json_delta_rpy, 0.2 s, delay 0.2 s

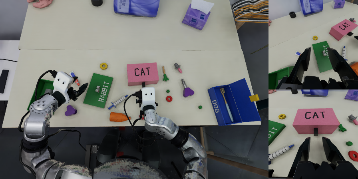R 328 0 52, 79 23 -57, 27 -96 -1, 31. L 293 259 139, 78 -29 -55, -35 -94 0, 45. Camera 146 34 691, 27 2 -96, 19 -98 3

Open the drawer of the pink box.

{"right": {"position": {"x": 12.1, "y": 2.5, "z": -7.6}, "rotation": {"roll": -0.1, "pitch": -0.2, "yaw": 0.0}, "grip": 0.39}, "left": {"grip": 0.55}}
